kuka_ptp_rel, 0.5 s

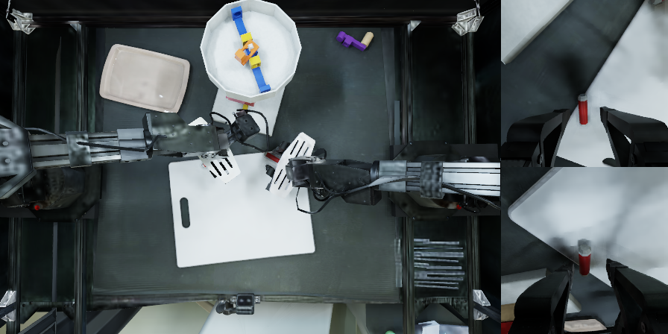R joints -4 10 33 -17 29 -139, 54 -73 25, 15 28 -95, -87 49 1, 33. L joints 10 20 11 -2 61 -26, 57 83 37, -6 7 -100, -81 -59 1, 35. Camera 15 -8 701, 3 -1 -100, 0 -100 1

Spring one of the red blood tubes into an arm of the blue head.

R: PTP_REL {A1 0.02, A2 0.00, A3 -0.12, A4 0.04, A5 0.26, A6 0.17}
R: GRIP(0.0)
L: PTP_REL {A1 -0.03, A2 0.87, A3 0.76, A4 -0.03, A5 -1.62, A6 0.05}
L: GRIP(36.4)
